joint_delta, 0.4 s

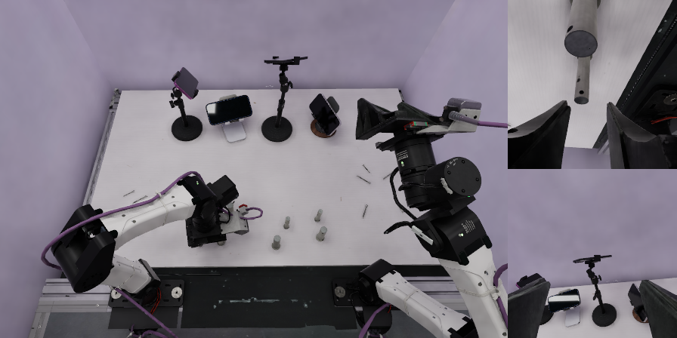R joints 30 42 70 -11 23 11, 240 -234 495, 96 10 28, 19 -93 -30, 86. L joints -49 81 53 -63 0 31, 135 174 71, -1 2 -100, -98 -18 1, 35. Camera -183 13 960, 52 0 -85, 0 -100 0

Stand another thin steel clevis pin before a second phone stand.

R500500500500500500501 L496523482549499511501
